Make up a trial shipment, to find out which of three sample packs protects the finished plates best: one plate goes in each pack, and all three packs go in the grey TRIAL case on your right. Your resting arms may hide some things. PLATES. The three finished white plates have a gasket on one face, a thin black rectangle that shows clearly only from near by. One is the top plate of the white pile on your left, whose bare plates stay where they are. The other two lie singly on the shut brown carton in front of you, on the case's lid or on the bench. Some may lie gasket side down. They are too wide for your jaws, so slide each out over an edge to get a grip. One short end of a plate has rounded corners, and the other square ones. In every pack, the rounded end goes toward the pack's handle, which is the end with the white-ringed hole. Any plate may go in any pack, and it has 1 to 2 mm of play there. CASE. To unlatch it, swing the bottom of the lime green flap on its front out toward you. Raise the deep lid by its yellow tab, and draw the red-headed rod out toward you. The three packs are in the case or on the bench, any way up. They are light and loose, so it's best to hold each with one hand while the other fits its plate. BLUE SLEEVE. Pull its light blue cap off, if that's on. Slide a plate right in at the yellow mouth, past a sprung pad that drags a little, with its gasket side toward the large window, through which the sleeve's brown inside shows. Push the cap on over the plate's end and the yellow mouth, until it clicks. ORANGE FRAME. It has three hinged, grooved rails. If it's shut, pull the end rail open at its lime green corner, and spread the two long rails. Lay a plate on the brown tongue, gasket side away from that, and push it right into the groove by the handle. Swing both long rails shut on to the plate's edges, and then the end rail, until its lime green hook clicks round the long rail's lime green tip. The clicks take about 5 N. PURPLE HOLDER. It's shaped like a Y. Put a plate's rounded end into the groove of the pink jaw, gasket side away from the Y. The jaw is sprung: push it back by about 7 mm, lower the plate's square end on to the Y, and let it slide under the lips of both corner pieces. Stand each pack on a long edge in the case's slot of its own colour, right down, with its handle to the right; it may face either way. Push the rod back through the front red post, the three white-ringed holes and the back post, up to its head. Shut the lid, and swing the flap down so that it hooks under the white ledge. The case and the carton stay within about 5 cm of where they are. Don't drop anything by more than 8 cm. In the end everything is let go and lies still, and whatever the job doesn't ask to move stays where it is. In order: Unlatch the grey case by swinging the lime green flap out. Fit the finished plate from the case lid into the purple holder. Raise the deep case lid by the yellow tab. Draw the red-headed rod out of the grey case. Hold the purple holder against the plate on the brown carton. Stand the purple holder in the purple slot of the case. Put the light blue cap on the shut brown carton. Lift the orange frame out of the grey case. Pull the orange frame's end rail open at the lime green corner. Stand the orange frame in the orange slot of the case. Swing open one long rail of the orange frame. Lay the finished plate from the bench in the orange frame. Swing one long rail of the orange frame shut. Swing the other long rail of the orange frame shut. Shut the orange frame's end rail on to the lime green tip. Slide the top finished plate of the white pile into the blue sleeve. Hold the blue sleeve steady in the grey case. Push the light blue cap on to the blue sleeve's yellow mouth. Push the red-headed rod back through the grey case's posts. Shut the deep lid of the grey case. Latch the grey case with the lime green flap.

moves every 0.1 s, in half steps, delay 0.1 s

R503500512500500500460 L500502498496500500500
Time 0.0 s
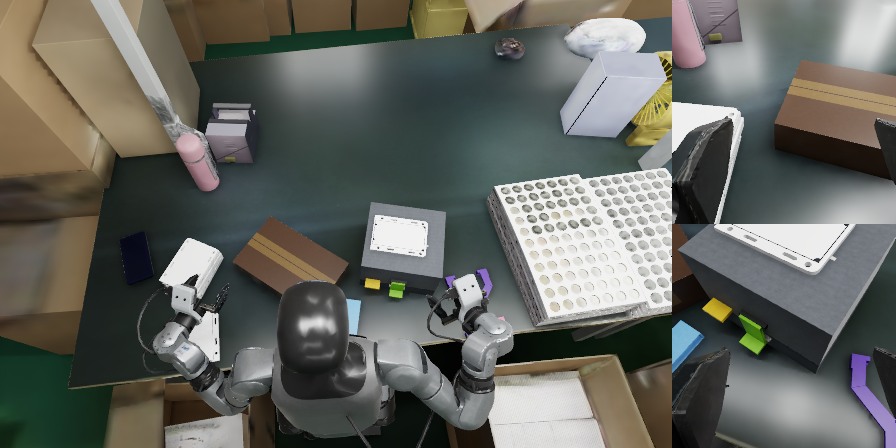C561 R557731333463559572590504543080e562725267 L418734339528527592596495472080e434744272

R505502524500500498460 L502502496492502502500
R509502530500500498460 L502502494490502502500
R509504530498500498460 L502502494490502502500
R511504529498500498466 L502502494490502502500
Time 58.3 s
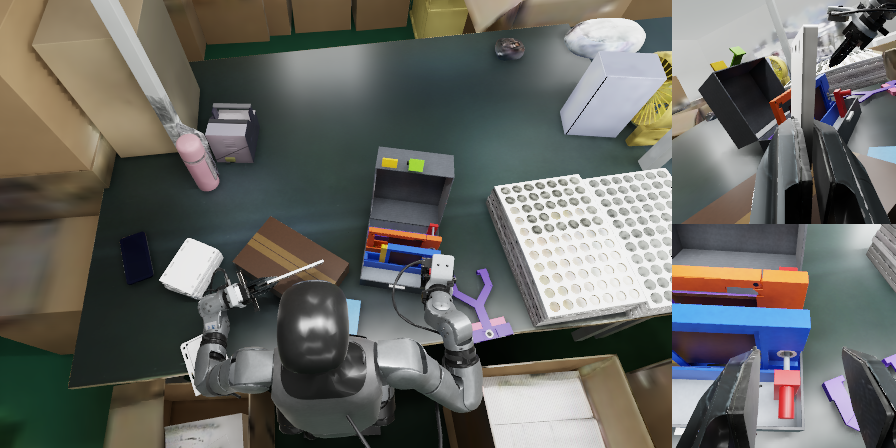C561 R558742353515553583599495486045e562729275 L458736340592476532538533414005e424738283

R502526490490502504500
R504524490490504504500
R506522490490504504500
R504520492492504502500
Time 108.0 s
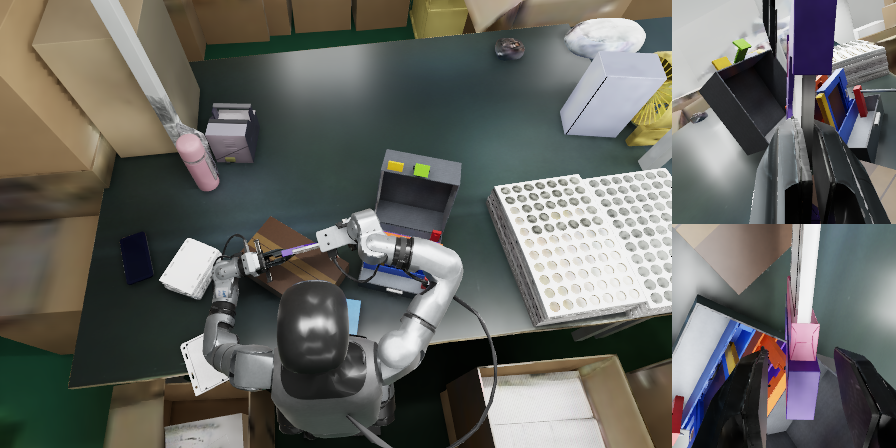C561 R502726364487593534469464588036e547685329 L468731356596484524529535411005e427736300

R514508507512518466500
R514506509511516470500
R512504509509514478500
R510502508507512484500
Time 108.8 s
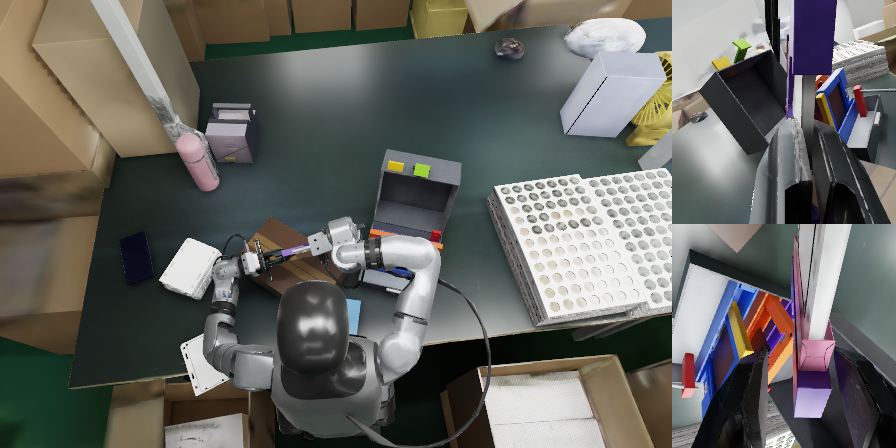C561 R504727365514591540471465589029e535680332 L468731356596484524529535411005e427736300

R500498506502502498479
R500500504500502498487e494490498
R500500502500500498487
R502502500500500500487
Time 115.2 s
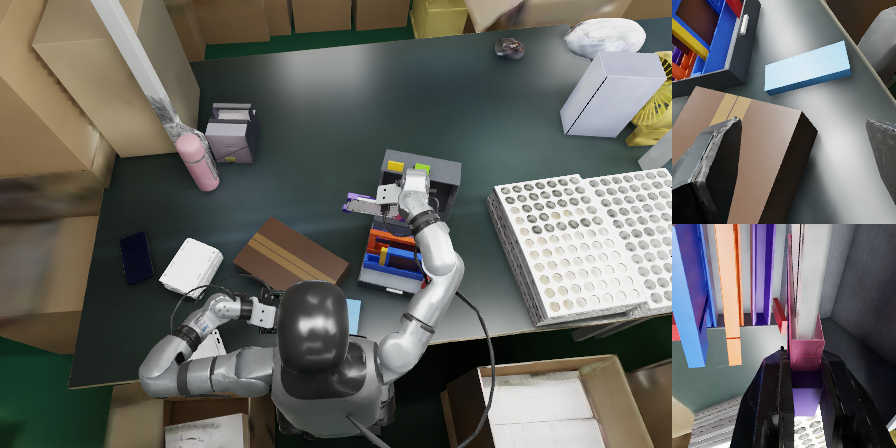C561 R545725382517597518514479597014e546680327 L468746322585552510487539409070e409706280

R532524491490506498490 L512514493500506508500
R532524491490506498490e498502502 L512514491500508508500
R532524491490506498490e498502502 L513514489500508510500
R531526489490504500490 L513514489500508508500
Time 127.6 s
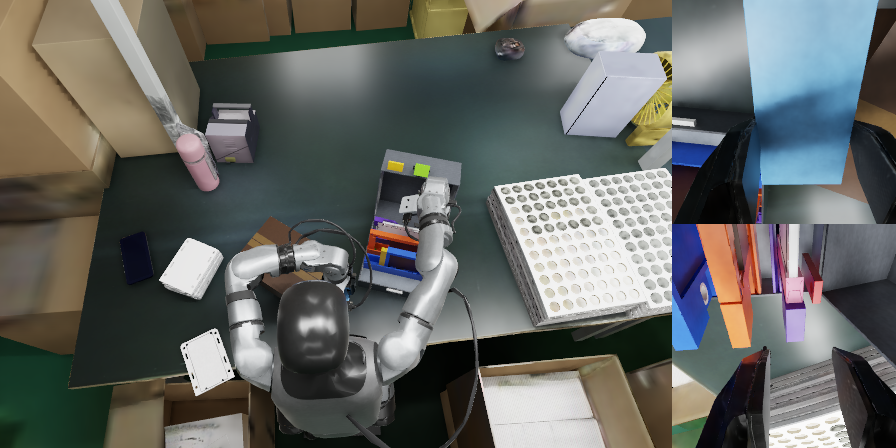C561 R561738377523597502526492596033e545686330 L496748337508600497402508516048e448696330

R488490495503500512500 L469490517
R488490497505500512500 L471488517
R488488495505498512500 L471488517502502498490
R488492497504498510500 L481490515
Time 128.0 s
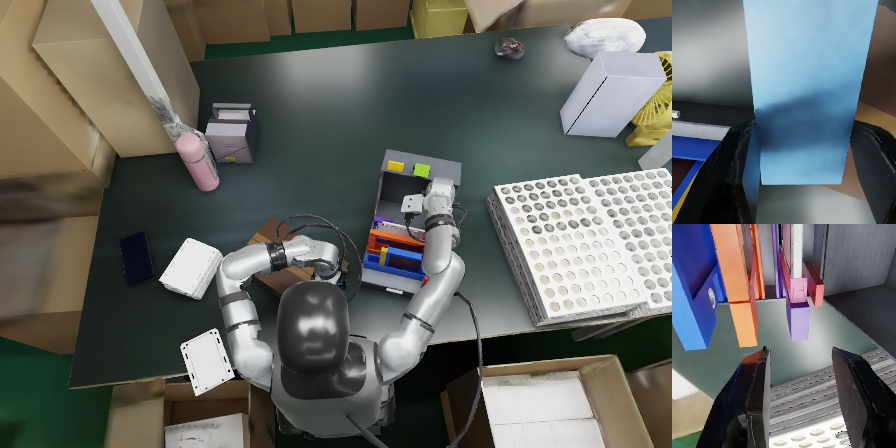C561 R561736376517598504527491596033e548683328 L491747339509600497402509515048e444694329

R488500495502498508500 L477496515
R490502492502498508500 L475500513502496500490
R491504488502498510500 L467502515
R489504487501496512500 L467502513
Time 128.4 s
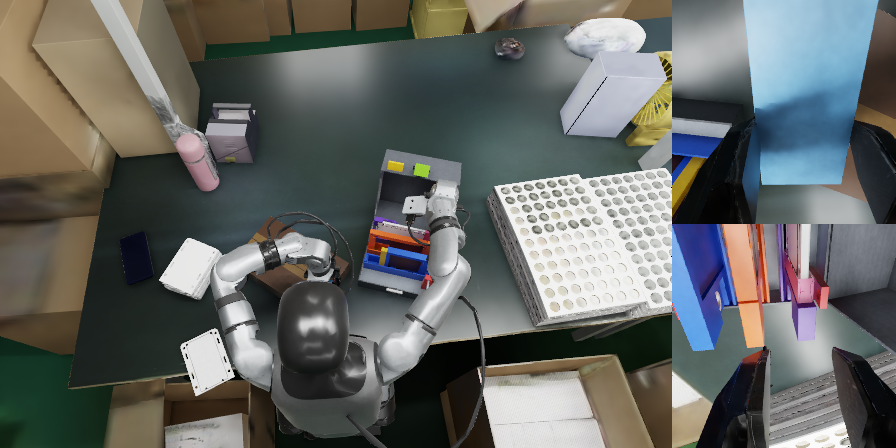C561 R560736375513599505528492596033e550682326 L487747341509600497402509515048e441694328

R486504489499496512500 L467504513
R486504489499496512500 L467504515502498500490
R484504489502496510500 L467504515
R488502491502496508500 L475500511
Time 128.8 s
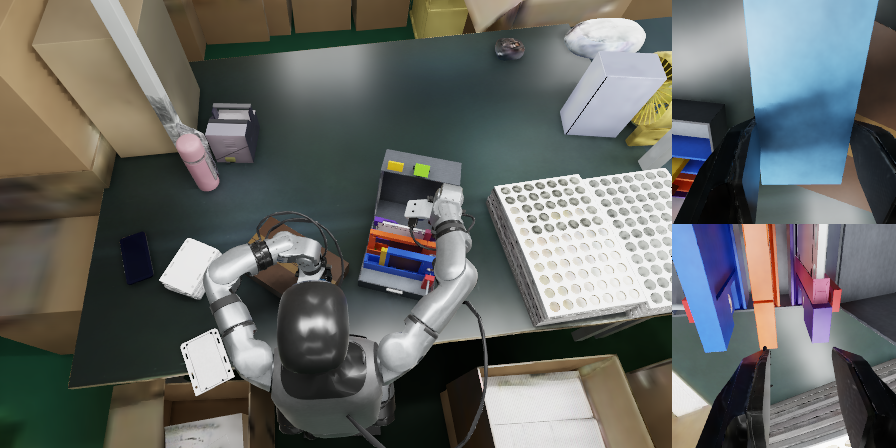C561 R560737372508600505528493596033e553681324 L482748342509600498402509515048e437694327

R488506491500496506500 L476502509502496502490
R490508494500496504500 L474506509502494504490
R492512490498496504500 L468510507502494504490
R494514490498496504500 L470510507500494504490
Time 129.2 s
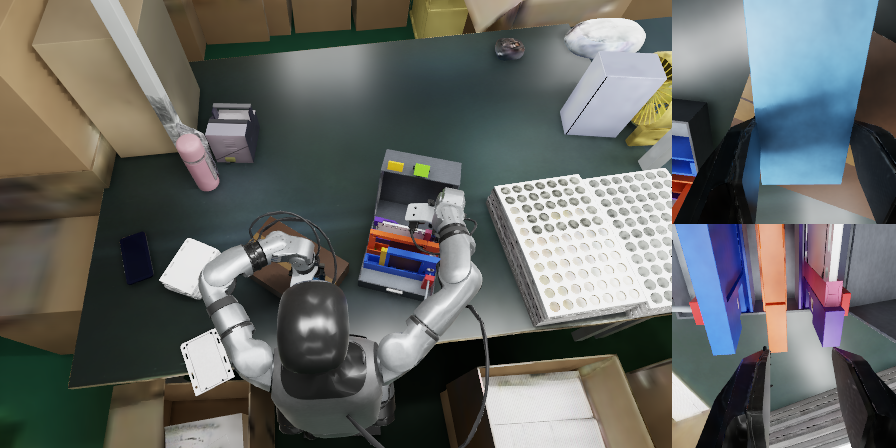C561 R560738370505600505527494596033e555681322 L477750343508600498401508513048e435695326

R494514490498496504500 L472510507
R497514488496496504500 L474508507500496502490
R494514490496496504500 L474506507502494502490
R494512490498496504500 L478504507502494502490
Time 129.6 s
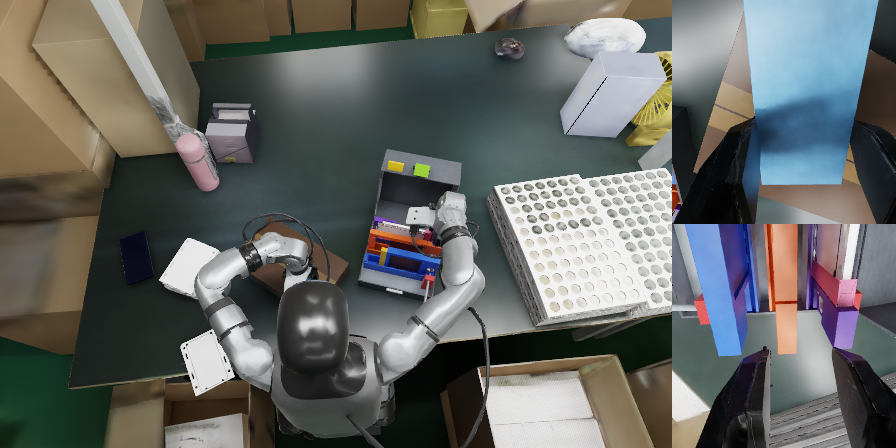C561 R560740369504600504526495596033e556681321 L473752343506600498401506511048e432695324

R494512492 L480504505
R494510492 L486504505
R492508496 L486504503500496502490
R494504498 L486504503
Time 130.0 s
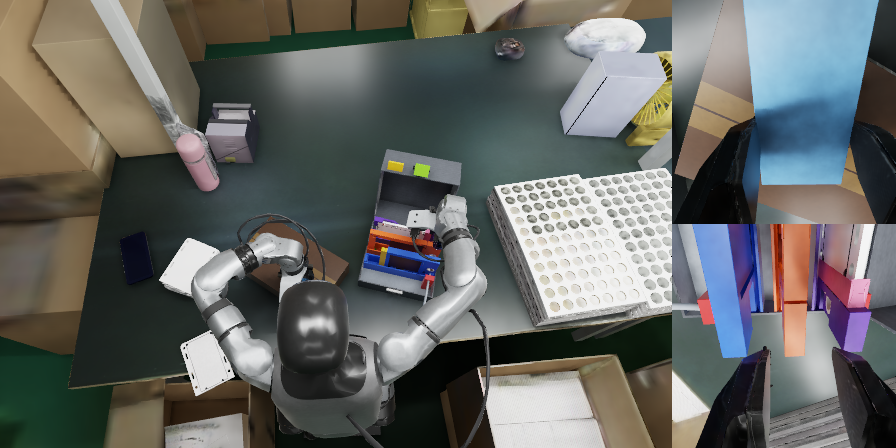C561 R560741367504600504525496597033e557681320 L470753344505600498401505509048e431696323

R494504500 L486504503500496504490
R494502500 L486502503
R494500500 L488502503502496504490
R494500502 L486502503
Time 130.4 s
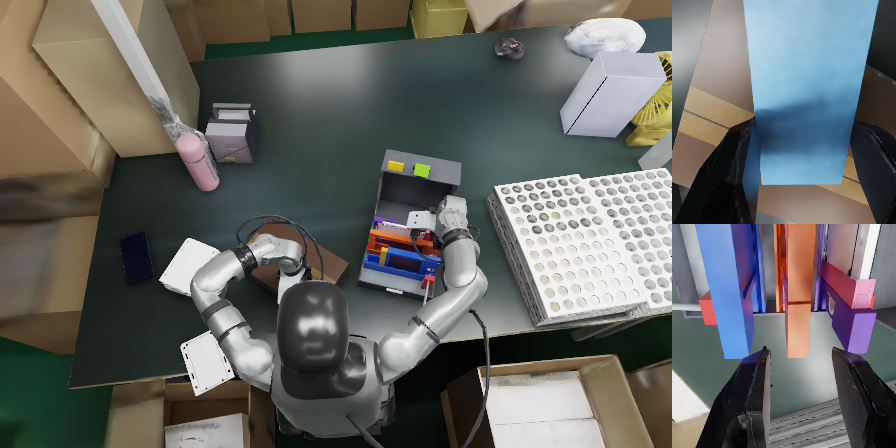C561 R560742367503600503525496597033e557682320 L469754343504600497400504508048e430696323

R496500500 L486504503502494502490
L486504503
L488504503500496502490
L488502503
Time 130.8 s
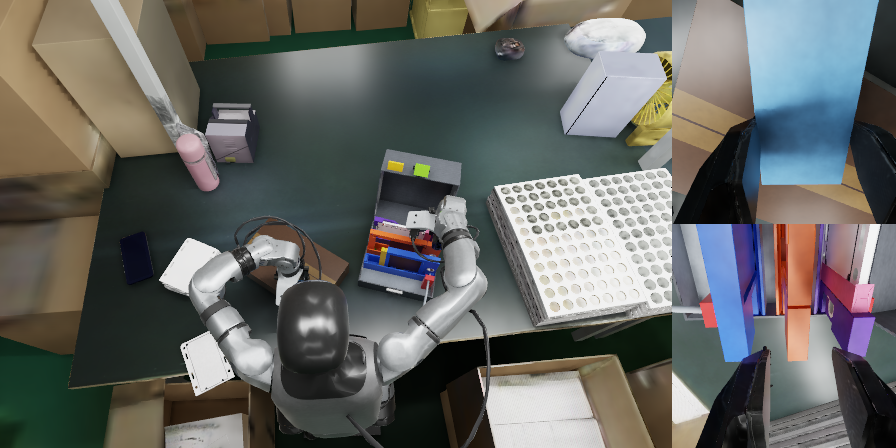C561 R560742367503600503525496597033e557682320 L467755343503600498400503507048e429697323

L488502503500496502490
L488502503
L486504503500494502490
L488502503
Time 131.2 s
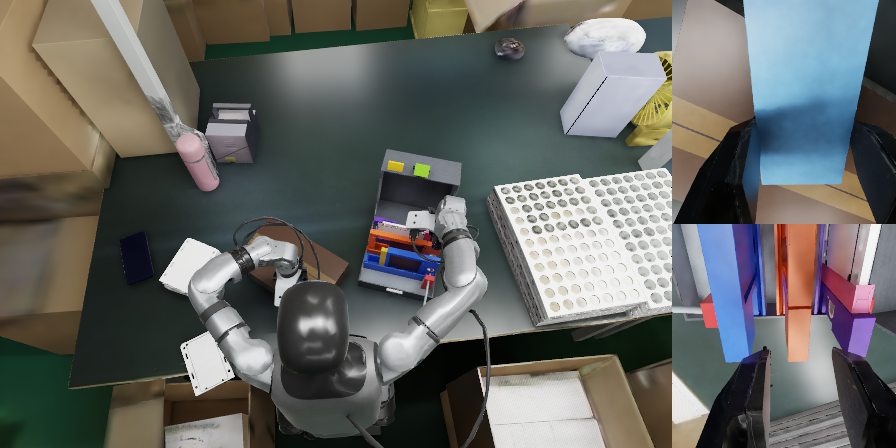C561 R560742367503600503525496597033e557682320 L465756343502600497400502506048e429697322

L492500506
L494498506
L496498506
L496498504
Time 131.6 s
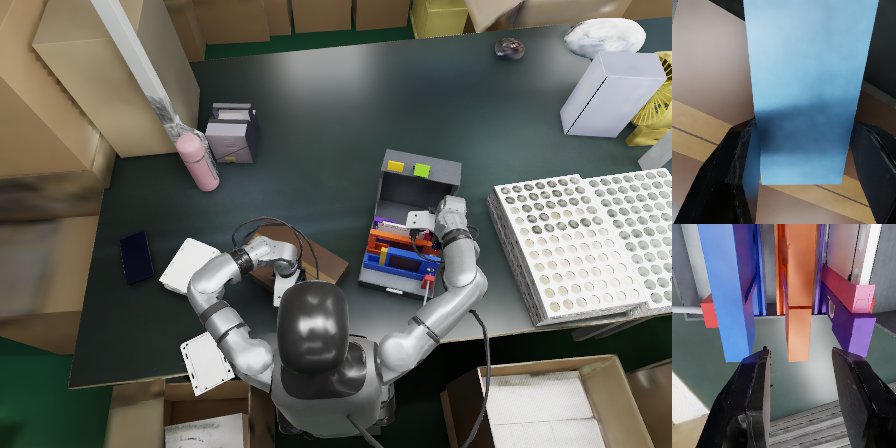C561 R560742367503600503525496597033e557682320 L465757343502600497400502505048e429697322

L496498504
L498498504
L498498502
hold
hold
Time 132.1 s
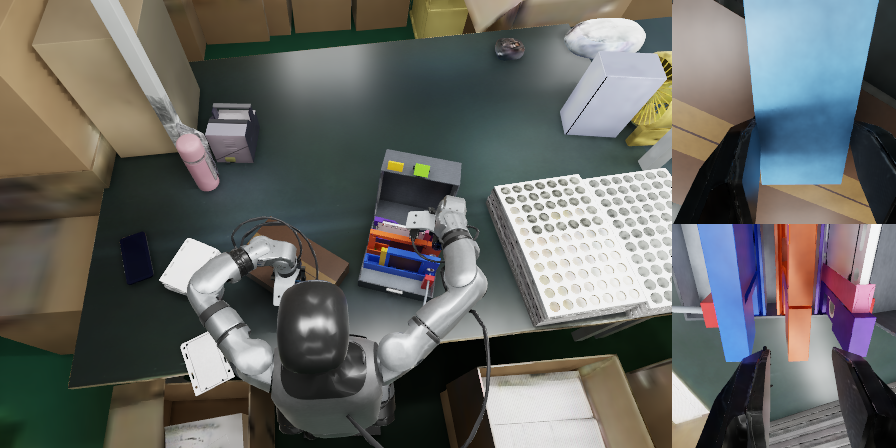C561 R560742367503600503525496597033e557682320 L464757343501600497400502504048e428697322

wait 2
R500510502 L500504502
R500518502 L502510502502500500490
R500526502 L502514502
R498526504 L502516500
R498524504 L502516500
R498522502 L500512500
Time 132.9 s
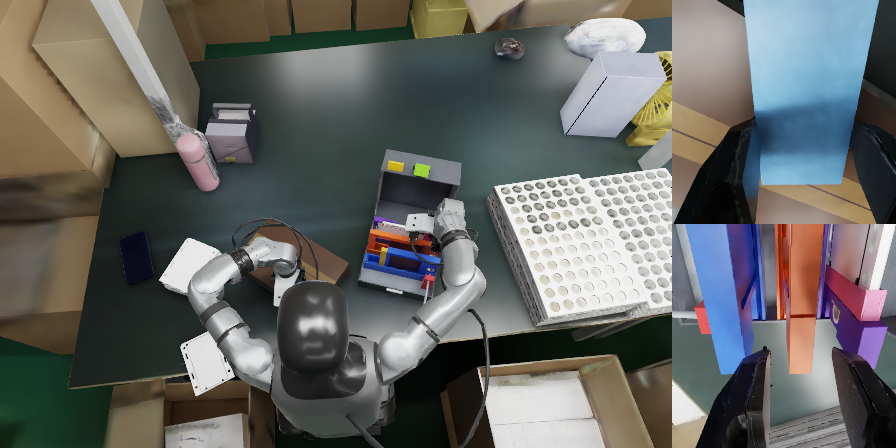C561 R560746367503600503524496597033e557683321 L464758344501600498400501504048e429698322

R500520502 L500510500
R500520502 L500506500
R498518502 L500506500
R500516500 L502506498
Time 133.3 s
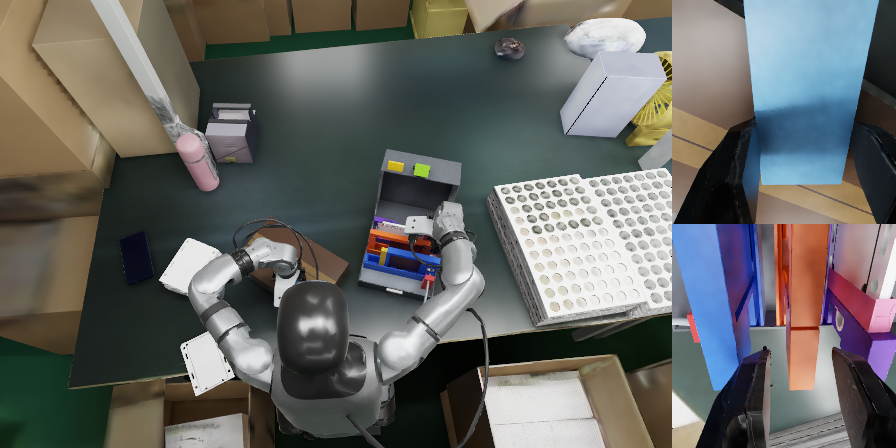C561 R560749367503600503524496597033e556685322 L464759344501600498400501504048e429698322

R498512500 L502506498
R498512500498500502492 L500506500
R498512498498500502492 L500504500
R498514498498500502495
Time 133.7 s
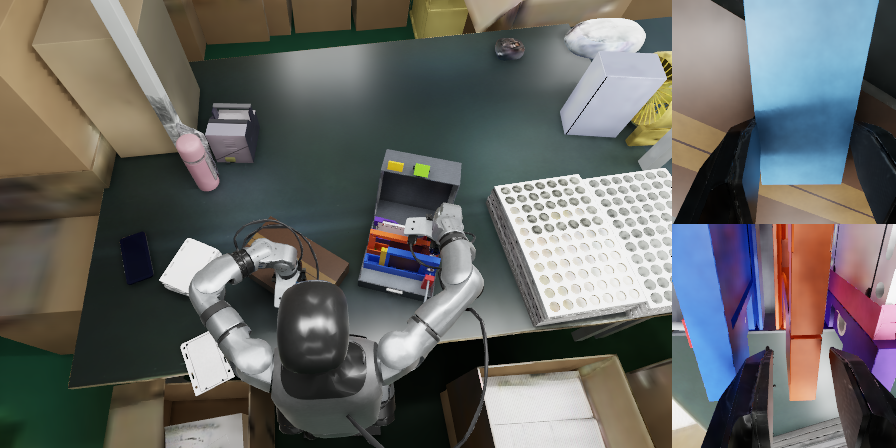C561 R560750367503600503524496597028e556686322 L464760344501600498400501504048e429699322

R500512498 L500502500
R500514498
R498512500 L500504500
R500512498
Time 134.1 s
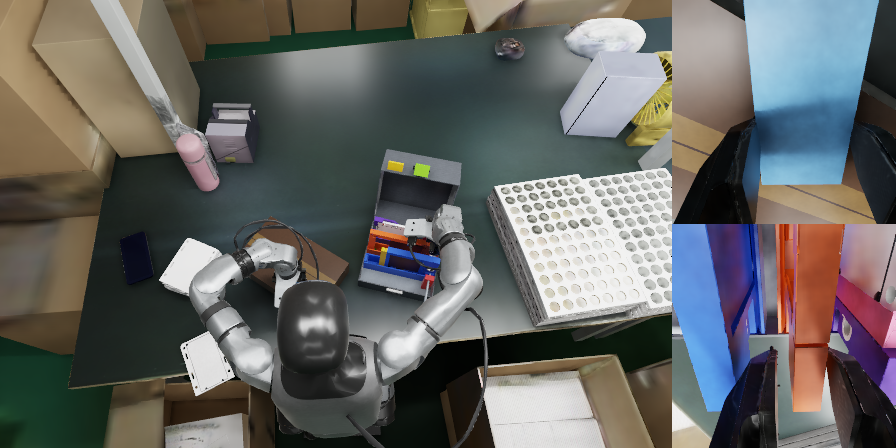C561 R560752367502600502524497597026e556687323 L464760344501600498400501504048e429699322

R500512498
R498514498
R498514498
R498514498
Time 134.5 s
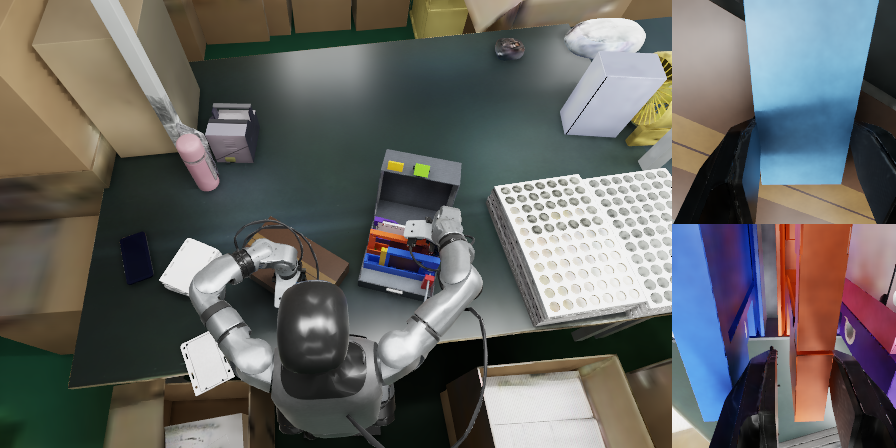C561 R560754367502600502524497597026e556687323 L464760344501600498400501504048e429699322

R498512498500500500475
R498510498500500500475
R498506498500500500487
R498506498500500500487
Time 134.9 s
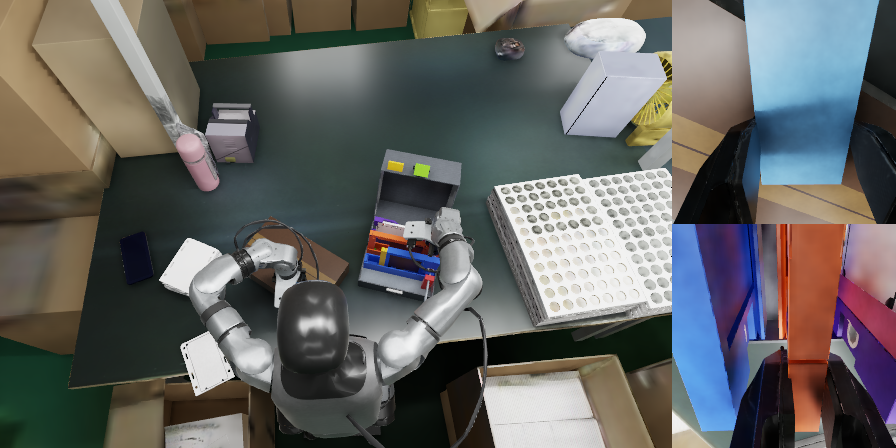C561 R560755367502600503525497597014e556688323 L464760344501600498400501504048e429699322

R498506498500500500487
R498506498
R498506500
R498506500
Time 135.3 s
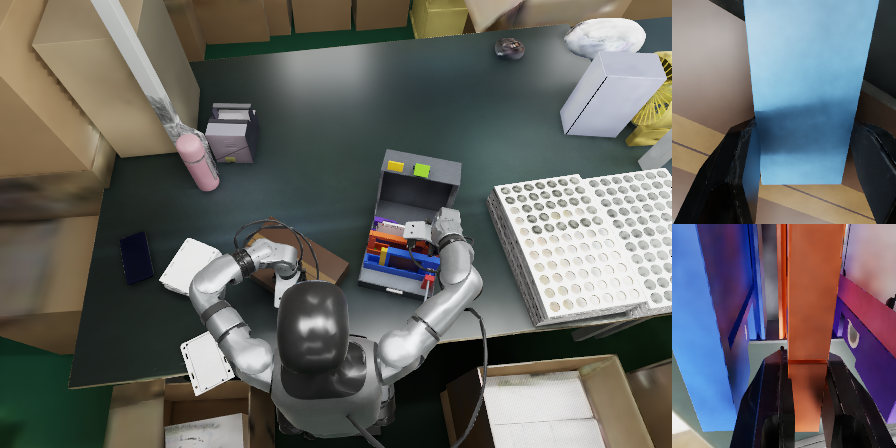C561 R560755367502600503525497597014e556688323 L464760344501600498400501504048e429699322

R498506500
R500506500
R500494498 L500500500500500500517
R500482498 L500500500500500500517
R500478498 L500500498500500502512
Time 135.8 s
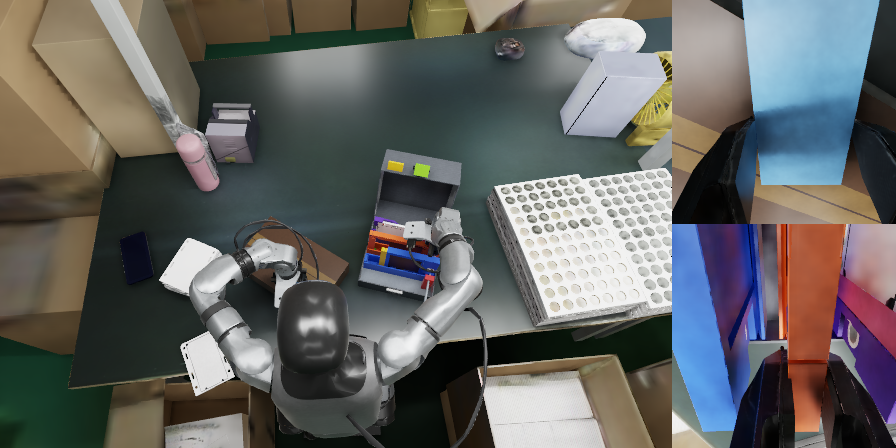C561 R560754367502600503525497597014e556687323 L464761344501600498400501504057e429699322

R500472498
R500468500
R500470500
R500468498 L500482500
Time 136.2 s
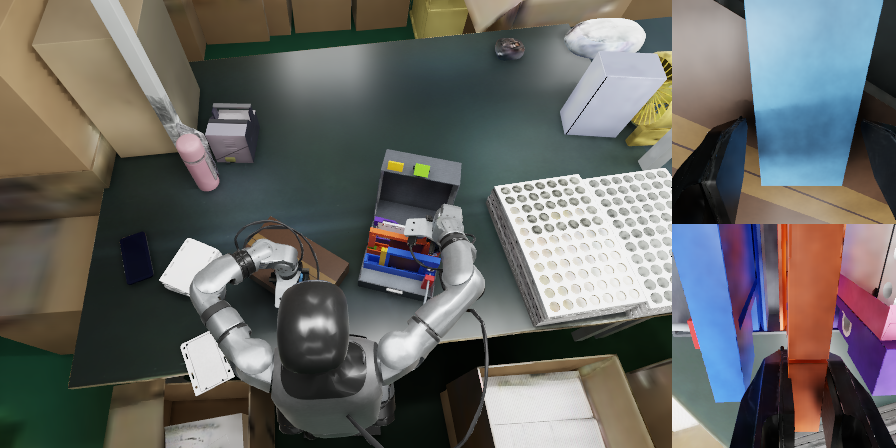C561 R560750367502600503525497597014e557685322 L464761344501600498400501504064e429699322

R500462498502498498490 L502466500
R500458496 L502454502
R500460496502498498490 L502452502
R502464494502500498490 L502464496498494492468
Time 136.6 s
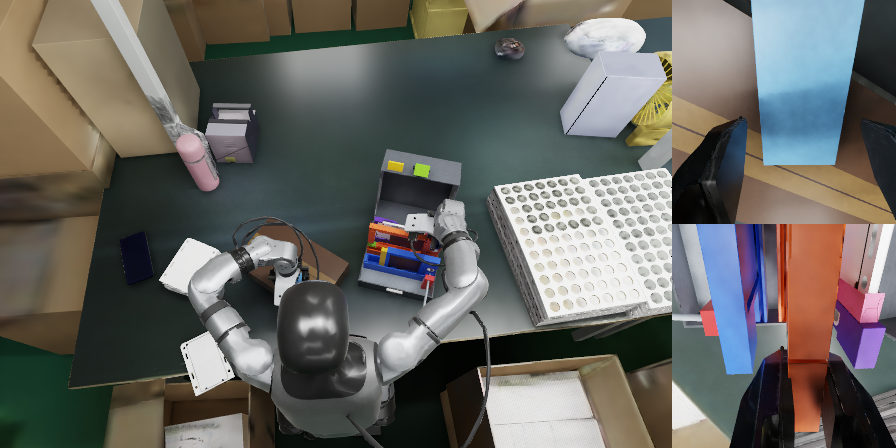C561 R559743367502600504524495597014e557682320 L464756344500600498400500504064e429697322

R502466494 L502476490495488488468
R502474494 L502486490495488488481
R500474496502500498490 L504488492495488488500
R496472498504500498490 L502488492495486488500
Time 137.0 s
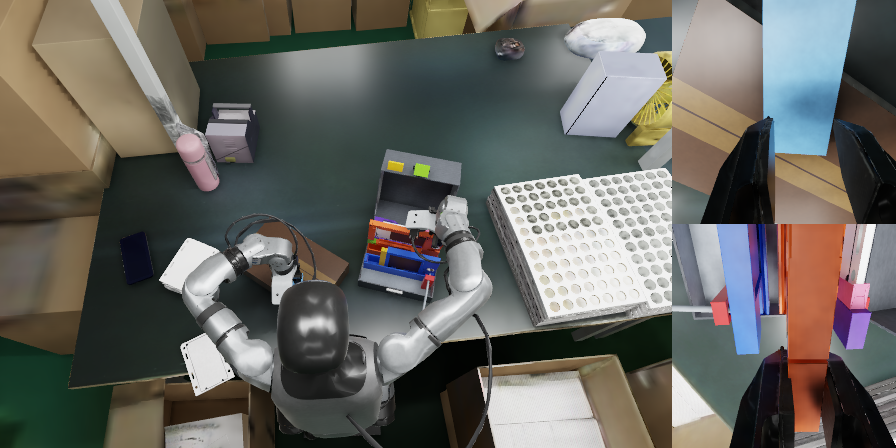C561 R559738366502600506524494597014e558679318 L464752343505600495400505498033e427695320

R492468500506498500490 L502488490495486486500
R492468500506498500490 L505488488493486484500
R494474498 L506490490495488486500
R490474500504498500490 L506492494497490488500
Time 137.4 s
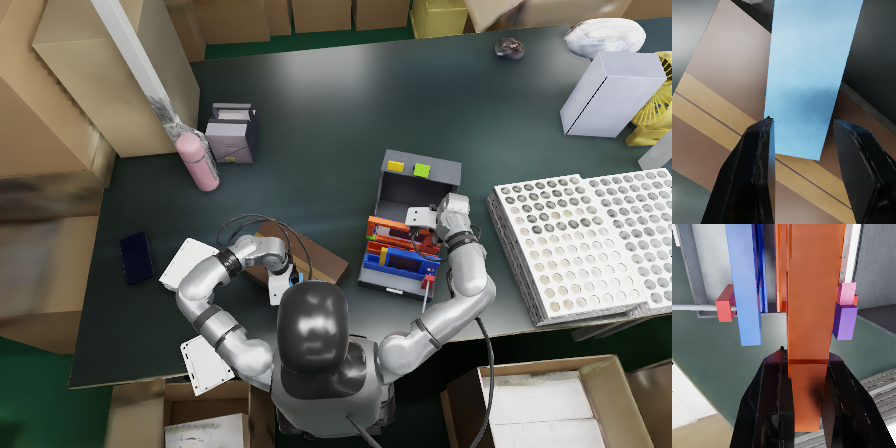C561 R558732366501600509524491597014e559677315 L464750341513599493401512490033e424694318

R488472499504498502490 L506492496496492490500
R488468501506498502490 L504492496497492488500
R488468501506498502490 L504490496497492488500
R486468501506498500490 L502490496497492488500
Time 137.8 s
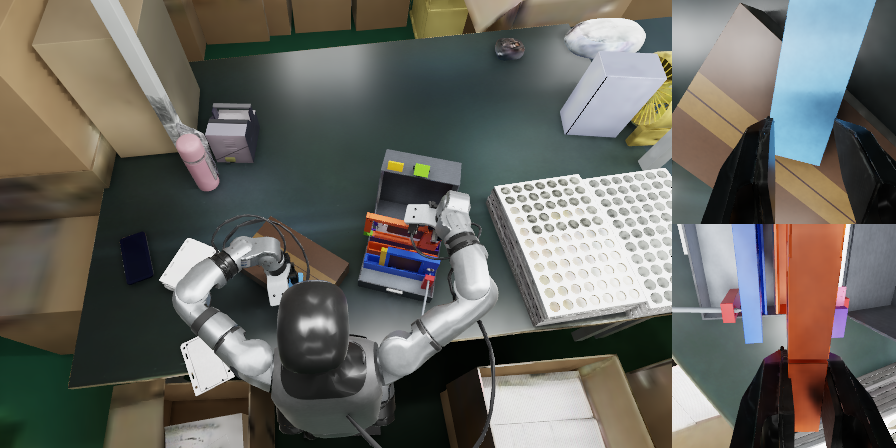C561 R556728366499599512524489596014e559675314 L464749340519598491403517484033e423694316

R486466501506498500490 L504490496497492488500
R488466501506498502490 L504490494497492488500
R490474500 L504492496498494492500
R488476501504498500490 L504492496498494490500
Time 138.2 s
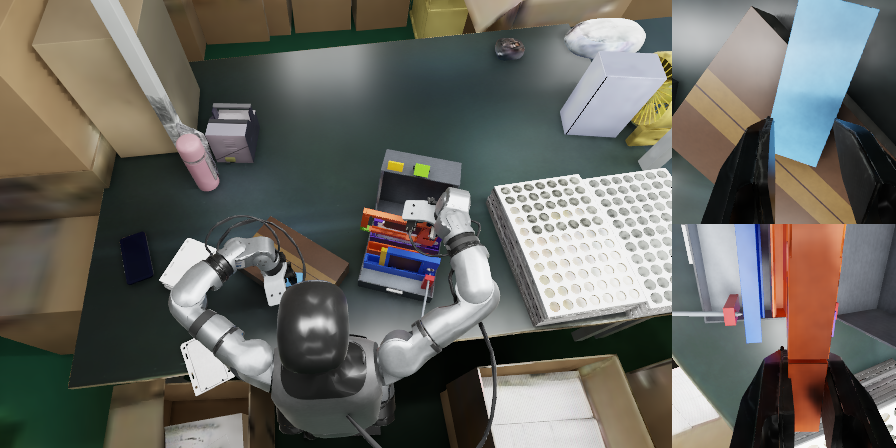C561 R554722366497599515524486596014e559674312 L464748339524596490405522479033e421694314

R484472501504496500490 L504492498496492490500
R480468503506496500490 L504490498497492488500
R480470503506494500490 L506490498497492488500
R480470503506496500490 L504490500497492488500
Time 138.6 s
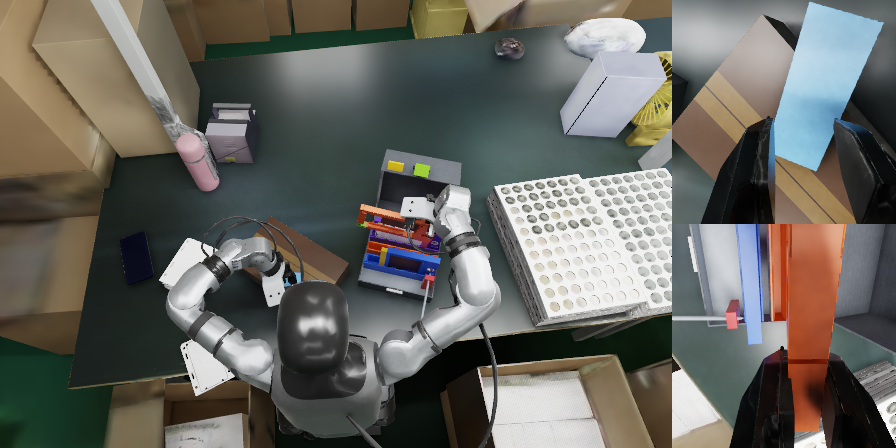C561 R551718366496598517523484596014e559673311 L464747338530595489407526475033e420694313

R478470503504494500490 L504490498497492488500
R478468503504494500490 L504490498497492486500
R484476503 L502492500498494490500
R482478505504496500490 L504490500498494490500
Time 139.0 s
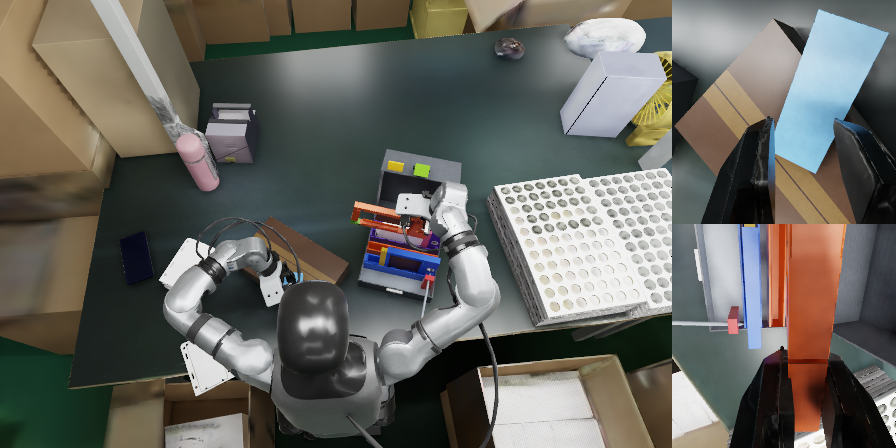C561 R548713366494598519521482596014e558671311 L464746338536593488410531471033e419694312

R476482507506494500490 L504490502499494488500
R470480507506492500490 L504488500497492486500
R466480504506490500490 L504488500497492486500
R466480506504490500490 L504488502499492486500
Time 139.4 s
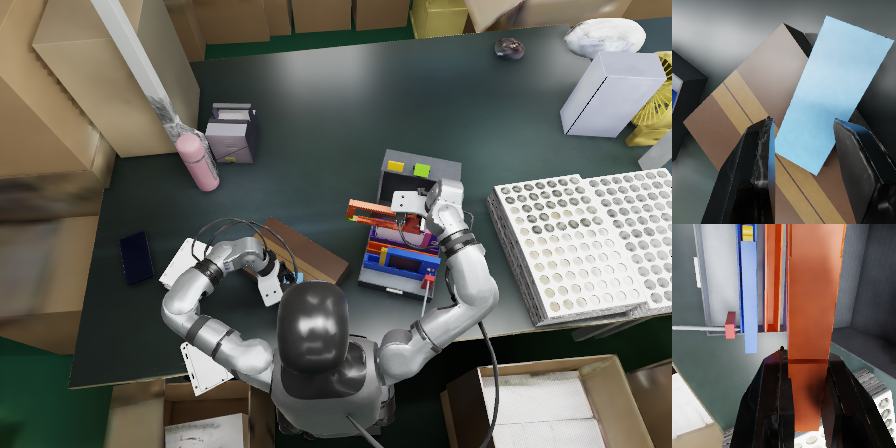C561 R545710367494597522518480596014e557670311 L465745337541590488412536467033e418695310

R464480504504490502490 L504488502499492486500
R466480504504490502490 L504488502497492486500
R476484503504494502490 L502490502498494490500
R474494505504492502490 L504490502499494488500
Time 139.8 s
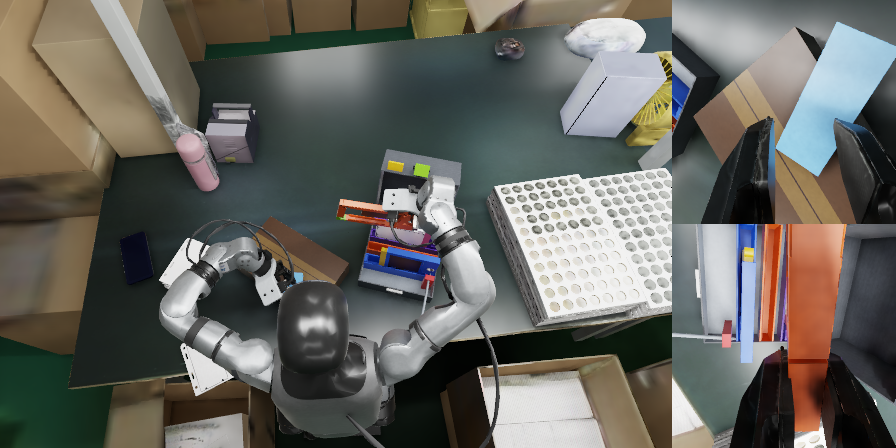C561 R539707367492597524513478597014e556669312 L465743337547587488416541463033e417695309

R470500505504488502490 L504488502497494486500
R462504506506484502490e490490502 L504486502497492484500
R462506506506482502490e490492504 L504486502497492484500
R462508506506484502490 L504486502497490484500
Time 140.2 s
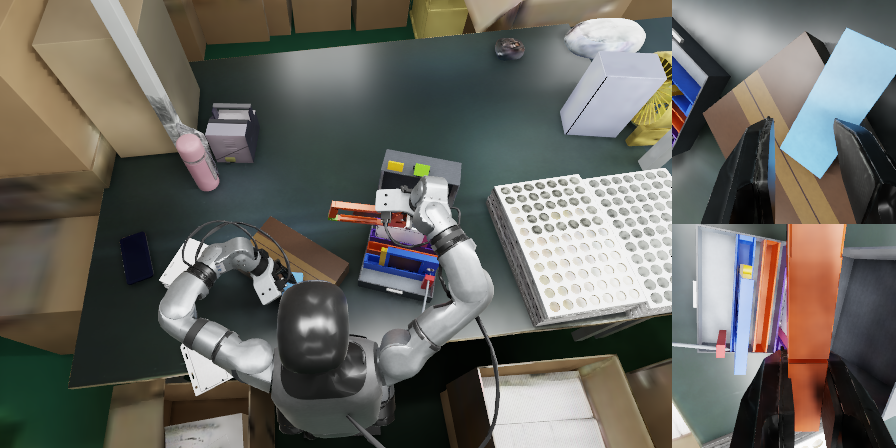C561 R535707368489596526507475597014e555668313 L465742337554584488421545459033e416695308

R470508505504488502490 L504488504497492484500
R472514503504486502490 L504486504497492484500
R472518505508484504490 L504484506497492482500
R470522505510482504490 L504482506497490478500
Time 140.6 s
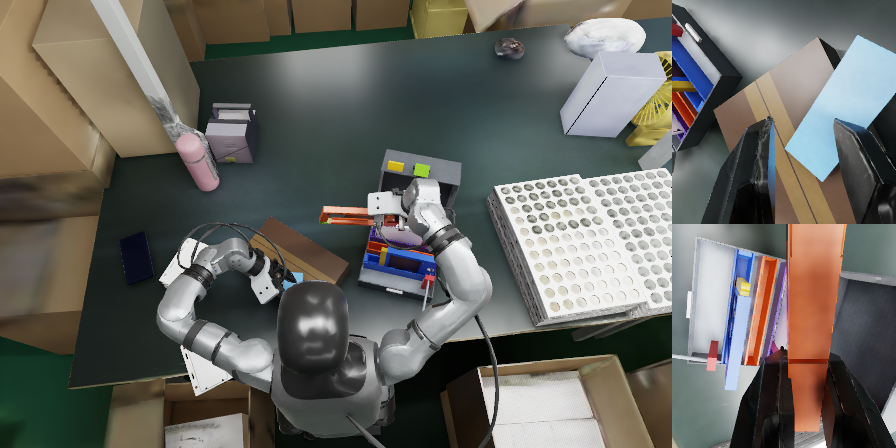C561 R530709369486595528500472596014e554668313 L465741338561579489426550455033e416696307

R470522503510480504490 L504482506497488478500
R476516503508484504490 L504484506497490482500
R478518503510484504490 L504484506497492482500
R478522503512484507490 L504484508495490480500
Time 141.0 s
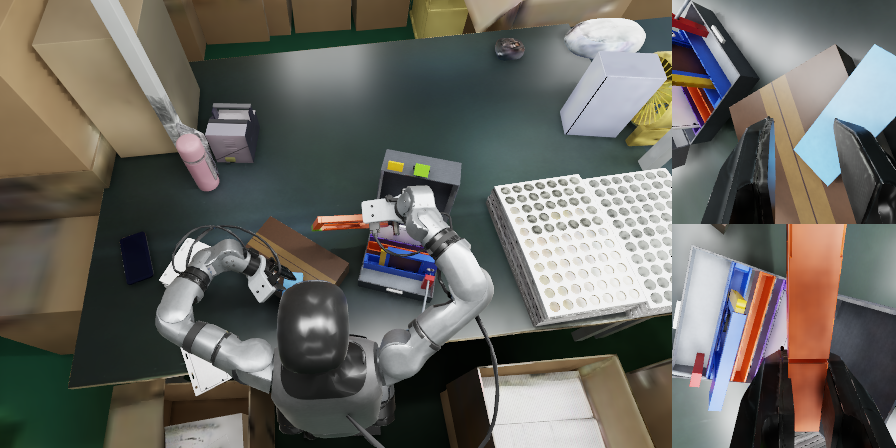C561 R526713370481593531491467594014e555669313 L466739338569572490434556450033e415697306

R478528501514482507490 L504482508495490476500
R476524501514480507490 L506480508495490476500e496518494
R478524501516480507490 L504482508495490476500e496520494
R480526503516480507490 L507476512497488474500
